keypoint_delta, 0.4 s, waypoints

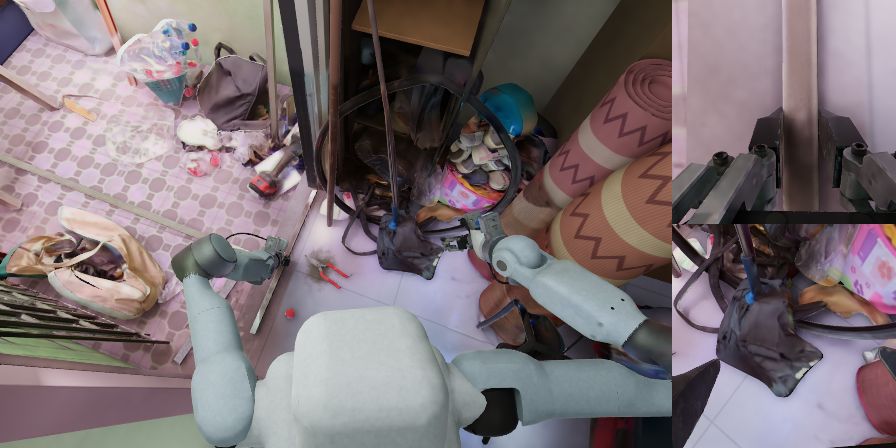R 332 1072 424, -17 83 53, 94 -3 35, 101. L -224 1440 477, 14 91 40, 94 0 -34, 22. Camera 1514, -2 92 39, 100 2 0

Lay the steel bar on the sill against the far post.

L501500503479501507520501492
